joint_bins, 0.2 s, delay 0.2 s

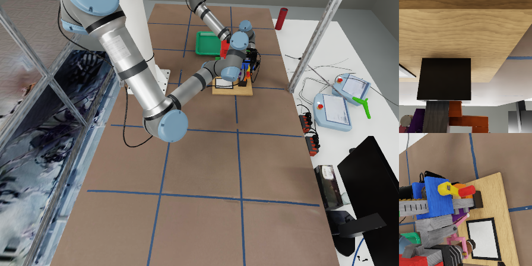R joints 53 -57 94 -54 136 84, 550 -127 270, 6 55 -83, -12 -82 -56, 40. L joints -47 -154 -34 -28 -231 -25, 687 16 107, 2 -94 -34, 100 2 1, 17. Camera 410 -1103 1005, -3 57 -82, 100 6 1

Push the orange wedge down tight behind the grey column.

128 128 128 128 128 128 117 128 127 131 126 128 128 1
